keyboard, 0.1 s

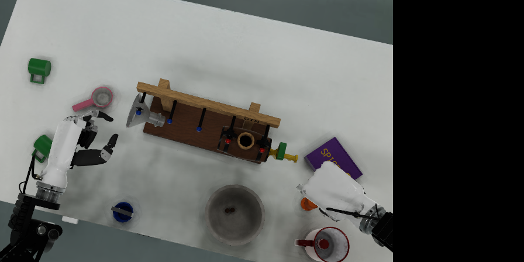R 239 935 86, -27 92 -28, -72 -1 69, 39, tips -57 130 163, -65 188 181, -59 123 127, -78 125 114, -99 131 105. L -169 889 226, 92 17 34, -29 -29 91, 26, tips 5 120 196, 6 179 201, 20 129 150, 41 136 144, 62 141 138. Camera 1002, 0 97 24, 100 0 0

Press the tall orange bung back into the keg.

R> d1 r1 z7 L> z6
